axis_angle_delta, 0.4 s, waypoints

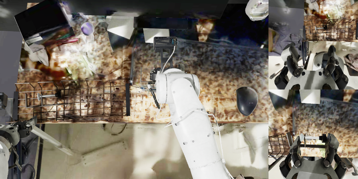R 565 -88 89, 52 6 -85, 10 -99 -1, 86. L 355 339 173, 63 8 -77, 12 -99 0, 100. Camera 187 -12 1055, 30 2 -95, 7 -100 0

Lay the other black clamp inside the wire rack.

right position: -1.4 4.9 0.0; rotation: 0.12 -0.03 0.99 3.0; gripper: 4.5
left position: -0.8 0.1 0.4; rotation: -0.18 -0.77 0.62 0.2
